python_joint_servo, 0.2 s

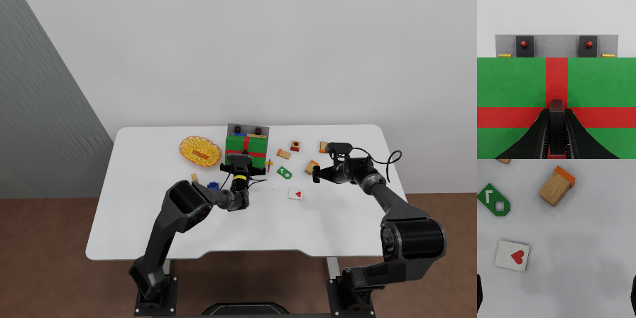R joints 6 81 -49 1 35 6, 331 -265 164, 39 6 -92, 0 -100 -7, 100. L joints -48 121 -59 -51 -54 23, 437 22 131, 96 -11 -26, -11 -99 0, 10. Camera -156 42 1027, 54 0 -84, 1 -100 0
right.servo_j([0.102, 1.417, -0.859, 0.019, 0.615, 0.098])
right.gripper.move(0.100)
left.servo_j([-0.835, 2.109, -1.028, -0.892, -0.938, 0.408])
left.gripper.move(0.010)

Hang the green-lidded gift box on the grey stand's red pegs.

left.servo_j([-0.823, 2.129, -1.055, -0.882, -0.928, 0.407])
left.gripper.move(0.000)
